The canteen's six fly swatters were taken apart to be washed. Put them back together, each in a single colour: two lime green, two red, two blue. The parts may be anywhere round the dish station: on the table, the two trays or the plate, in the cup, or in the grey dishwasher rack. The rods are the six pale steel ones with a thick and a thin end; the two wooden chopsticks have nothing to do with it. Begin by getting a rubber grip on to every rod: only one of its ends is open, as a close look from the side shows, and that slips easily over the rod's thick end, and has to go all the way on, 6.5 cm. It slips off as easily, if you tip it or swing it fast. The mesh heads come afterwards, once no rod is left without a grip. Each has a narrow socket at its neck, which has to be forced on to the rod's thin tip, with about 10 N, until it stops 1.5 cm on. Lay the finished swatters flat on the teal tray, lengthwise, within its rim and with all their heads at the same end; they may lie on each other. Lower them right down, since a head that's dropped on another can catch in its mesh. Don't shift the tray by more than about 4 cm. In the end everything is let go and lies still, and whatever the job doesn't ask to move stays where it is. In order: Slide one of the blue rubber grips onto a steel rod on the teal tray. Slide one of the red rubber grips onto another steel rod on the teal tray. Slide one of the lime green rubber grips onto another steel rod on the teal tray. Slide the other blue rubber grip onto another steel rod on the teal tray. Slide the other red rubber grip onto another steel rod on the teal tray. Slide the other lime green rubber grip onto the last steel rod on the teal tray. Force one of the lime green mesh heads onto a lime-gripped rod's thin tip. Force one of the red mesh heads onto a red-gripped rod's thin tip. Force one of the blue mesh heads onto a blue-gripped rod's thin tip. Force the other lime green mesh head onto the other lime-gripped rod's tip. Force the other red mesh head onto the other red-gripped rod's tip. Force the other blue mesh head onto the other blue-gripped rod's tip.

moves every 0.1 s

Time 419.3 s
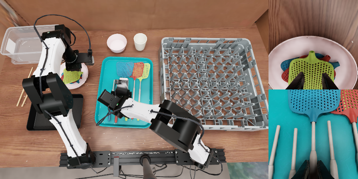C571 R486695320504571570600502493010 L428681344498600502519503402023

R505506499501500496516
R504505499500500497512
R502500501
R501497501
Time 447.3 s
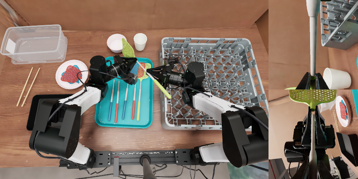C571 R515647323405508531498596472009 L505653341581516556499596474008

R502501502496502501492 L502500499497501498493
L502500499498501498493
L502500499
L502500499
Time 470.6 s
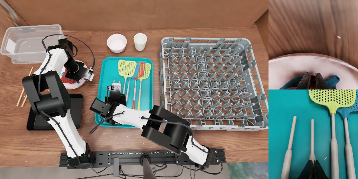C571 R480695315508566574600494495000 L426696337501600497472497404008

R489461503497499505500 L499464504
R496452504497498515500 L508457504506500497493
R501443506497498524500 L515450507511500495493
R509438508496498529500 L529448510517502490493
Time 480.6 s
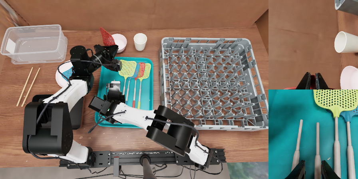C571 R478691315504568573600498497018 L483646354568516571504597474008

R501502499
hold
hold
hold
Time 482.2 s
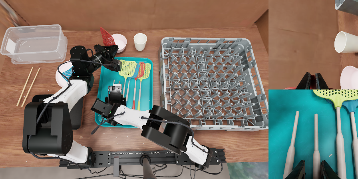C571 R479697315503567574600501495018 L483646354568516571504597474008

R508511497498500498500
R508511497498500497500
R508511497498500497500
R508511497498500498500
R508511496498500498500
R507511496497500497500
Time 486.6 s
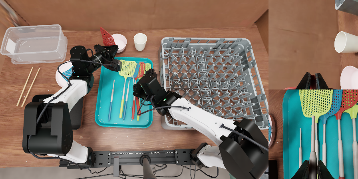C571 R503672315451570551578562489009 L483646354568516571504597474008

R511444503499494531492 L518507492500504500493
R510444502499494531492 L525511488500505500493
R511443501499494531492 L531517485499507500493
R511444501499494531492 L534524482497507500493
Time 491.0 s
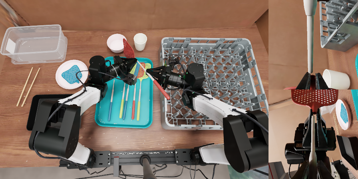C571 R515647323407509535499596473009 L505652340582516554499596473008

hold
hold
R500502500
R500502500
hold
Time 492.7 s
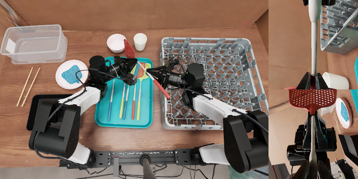C571 R515647323407508535496594467009 L505652339584515552501596471008

R500502499498500500492 L504500494499504499493
R501503501 L504500495499504499493
R500503500 L505500494499505499493
R500502499 L505499492499506499493
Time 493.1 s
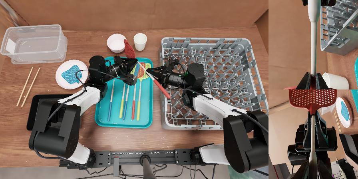C571 R515647323407508535496594466009 L505652339584515552501596471008

R500502499 L506499491499506499493
R500503500498501500492 L507499491498506499493
R500503501 L507499491498506499493
R500503501 L507499491499506499493
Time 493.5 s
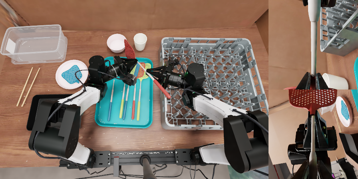C571 R515647322406508534496594466009 L505652339585515551502595470008

R500503501 L507499492499506499493
R500503501 L507499492499506499493
R501503501 L507499492499506499493
R501503502 L507499492499506499493
R501502502 L507499492499505499493
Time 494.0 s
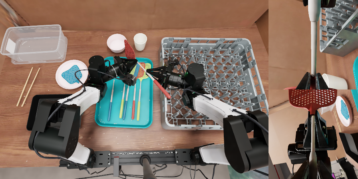C571 R515647322406508534496594465009 L505652338585515551501595469008

R501502502 L507498493500505499493
R501502502 L507498493500505499493
R501502502 L507498494500504499493
R501502502 L507498494500504499493
R501502502 L506498494500504499493
R501502503 L506498494500504499493
R501502503 L507498494500504499493
R501502503 L506498494500504499493
R501502503 L506498494500504499493
R501502503 L507498494501504499493
R501502503501501499492 L505498497501502500493
R501502502502501499492 L503499499502501501493
R501502502503501499492 L501499502503499502493
R501502502503501499492 L501499503503498502493
R501502502504501498492 L500499504503498502493
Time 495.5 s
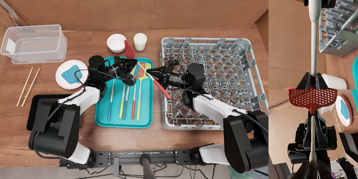C571 R515647322406508534496594465009 L505652338585515550502595469008

R500502502505501498492 L499500505504497503493
R500501502504501498492 L499500505504497503493
R501501502503501499492 L499500505503497502493
R501501502 L499500505503497502493
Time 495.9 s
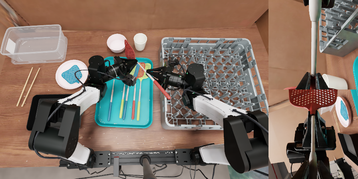C571 R515647322406508534497595468009 L505652338585515550501595470008

R501501502 L499500505502497502493
R500500502 L499500505502496502493
R500500502 L499500505503496502493
R500500502 L499500505502496502493
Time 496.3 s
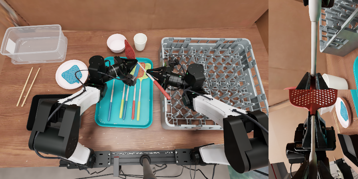C571 R515647322406509534497595469009 L505652338585515551500596471008

L499500505502497502493
L498499504
L498499503
L498500503
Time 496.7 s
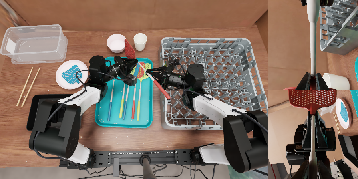C571 R515647322407508535497595469009 L506652339584515552499596472008

L498500502
L498500502
L498500502
L498500502
L498500502
L498500502
L498500502
L498499502
L499499502
R500500499501499499492 L498499502
R500499499503499499492 L498499502
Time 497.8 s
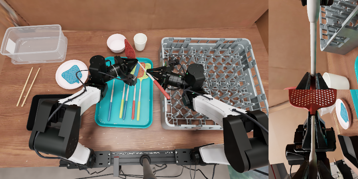C571 R515647322407509535497595470009 L506652339584516552499596472008

R499499499503499499492 L498499502
L498500502
L499500501
L499500500
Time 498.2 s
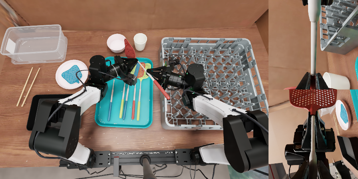C571 R516647323407509536498596471009 L506652339584516552499596472008

L500500499
L500500498500501499493
R500499499499499500492 L501500497
L501500497499502499493
R499499498 L502500496
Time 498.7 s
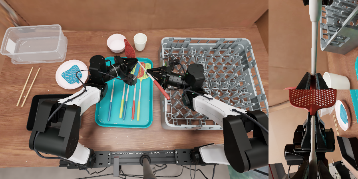C571 R516648323407509536498596471009 L506652339584516552499596472008

R499498497499498501493 L503499495500503499493
R499498499 L502499495499503499493
R500499500499500501493 L502499495499503499493
R499498499499499501493 L503499494499504498493
R499498498 L504499493499505498493
R499498499 L504499491499506498493
R500499499 L505498490499506498493
L506498490499506498493
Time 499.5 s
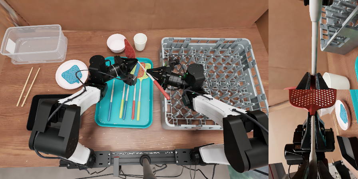C571 R516648323407509536498596471009 L506652339584516552499596472008

L505498491499506498493
L505499491499506498493
L506498491499506498493
L506499491499505498493
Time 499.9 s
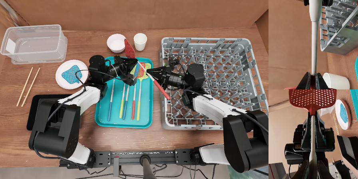C571 R515647322407509535498596471009 L505652339584515551499596472008

L506499491499505498493
L506499492499505498493
L505499492499505499493
L506499493500504499493
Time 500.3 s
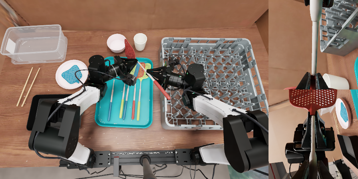C571 R516647322407508534498596470009 L505652339585515550500596471008

L505499494500504499493
L505500494500503499493
L505500494500503499493
R500501502 L505501494500503500493
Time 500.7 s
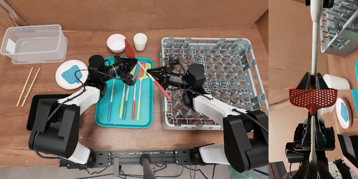C571 R516647322406508534498596471009 L505651338585514550500596472008

R500501502 L505502494499503500493
R500501502 L504501495
R500501502 L504501495
R500501502 L504501495
R500501502 L504501495
R500501502 L504501495
R500501502 L504501495
L503502497500501500493
R500501501 L501502500500499501493
R500501501500500499493 L500503502501498502493
R499501501501500499493 L499503503501497502493
L499503503501497502493
R500501501503500498493 L499503503502498502493
R500501501503500498493 L499503503502498503493
R500500501504500498493 L500503502503498503493
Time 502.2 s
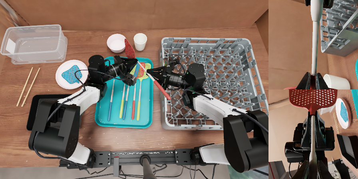C571 R516647322406508534499596472008 L505651339585514550500596472008

R500500501503500499493 L500503502503498503493
L500503502502498502493
L500502501
L500502501
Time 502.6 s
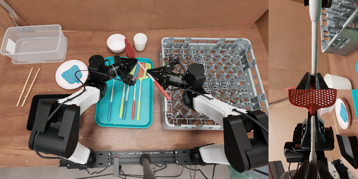C571 R516647322406508534499596473008 L506651339585514550499597474008

L501502500500499501493
R500500501500501500493 L501502499
R499500500 L501502498499501500493
R499499499500500500493 L501501497
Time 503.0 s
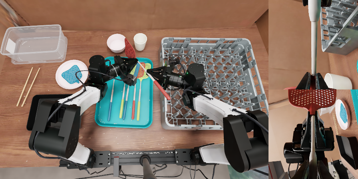C571 R516647322406509534499596473008 L506652339585515551499597474008

R500500501 L501501497
R500500502499501500493 L501501498
R500500501 L502501496
R500499500 L502501495498503499493
R500499501 L503501494498503499493
L504500493498504499493
L504500493498504499493
L504500493498504498493
L504500493498504498493
L503500493498504499493
L504500493498504499493
L504499493498504498493
R500498501 L503499494499504498493
R500498501 L503499494499504498493
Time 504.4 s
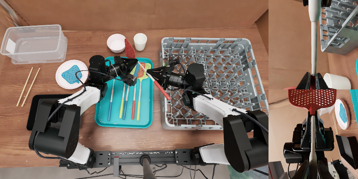C571 R516648322406509534499596473008 L506652339585515551499596474008

R500498501 L504499494499504499493
R500498501 L503499494499504499493
R500498501 L503499494499504499493
R500498501 L503499494499504499493
L504499494499504499493
R500498501 L502499496499502499493
L500500499500500499493
L498500502500499500493
L499501502
R500498501 L498501504500497500493
R500498500500500501493 L496501506500496501493
L496501506500496501493
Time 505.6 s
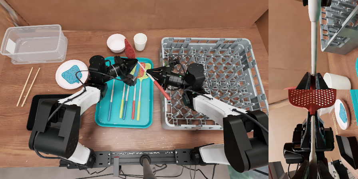C571 R516648322407509534499596473008 L506652339584515551499596474008

L496501505500496501493
L496501505500496501493
L496501505500496500493
L496501505500496500493
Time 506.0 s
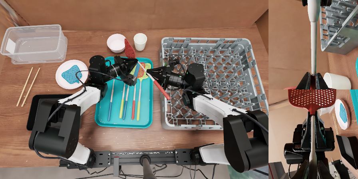C571 R516647322407509535499596472008 L506652339584515552499597474008

L496501505499496501493
L496502505499497501493
L496501504499497500493
L496501504
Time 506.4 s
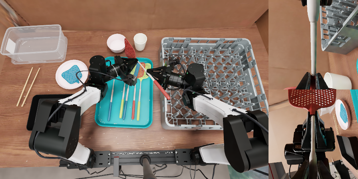C571 R516647323407509535498596472008 L506652339584515552499597474008

L496502504
L496501504
L496501504
L496501504
L497501503
L497501503
L497501503
L497501503
L497501503
L497501503
L497501503
L497501503
L497501503
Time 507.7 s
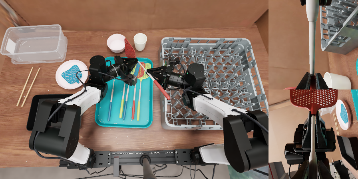C571 R516647323407508535498596473008 L506652339584515552499596474008

L497501502
L498501502
L498501502
L498501501
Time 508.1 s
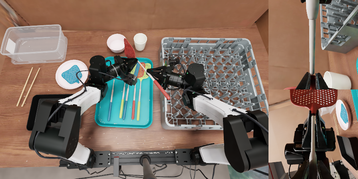C571 R516647323407508535498596473008 L505652339583515553499596473008

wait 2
L499500500
L500500499500501500493
hold
L501500498
L502500497500502500493
L502500497
R499501499499500500493 L502499496500503499493
L502499496500503499493
L503499495500504499493
L503499495500504499493
R499501499499499500493 L504499494500505499493
R499500498 L504498493500505499493
R500500499 L503499495500504499493
R500500501498500501493 L503499495500504499493
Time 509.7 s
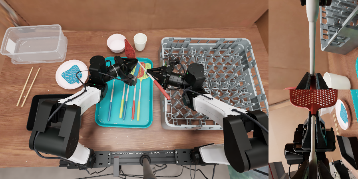C571 R516647322407509535499596472008 L506652339584515552499596473008

R500500500 L504499494499504499493
R500500499 L504498493499505499493
R500500500 L505498492499506499493
L505497491500507498493
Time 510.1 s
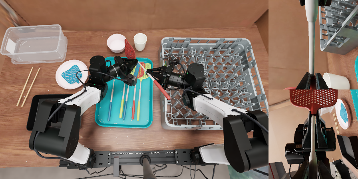C571 R516647322407509534498596471008 L506652339584516552499596473008

L505497492500506498493
L505497492500506498493
L506497492500506499493
L506497492500506499493
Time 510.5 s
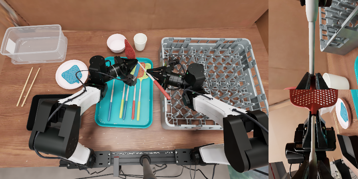C571 R515647322406508534498596471008 L506652339584515551499596472008

L506497492500506499493
L506497493500505499493
L506497494500505499493
L506497494500504499493
